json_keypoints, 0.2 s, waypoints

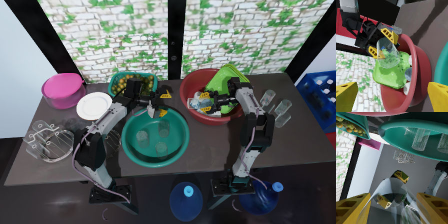R 361 -185 246, 11 93 -34, -95 0 -32, 53. L 339 -3 290, -3 -96 -28, -36 27 -89, 83. Camera -197 4 995, 57 -1 -82, -6 -100 -3
{"right": {"points": [347.7, -296.8, 287.2, 395.9, -184.8, 257.7, 326.5, -185.1, 234.0]}, "left": {"points": [342.9, 111.9, 322.8, 320.7, 10.5, 243.6, 357.9, -17.2, 335.4]}}

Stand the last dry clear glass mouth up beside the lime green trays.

{"right": {"points": [314.3, -349.1, 329.2, 359.8, -251.3, 274.1, 332.0, -253.6, 256.9]}, "left": {"points": [321.0, 161.5, 300.4, 295.9, 70.6, 209.8, 364.2, 39.5, 281.6]}}
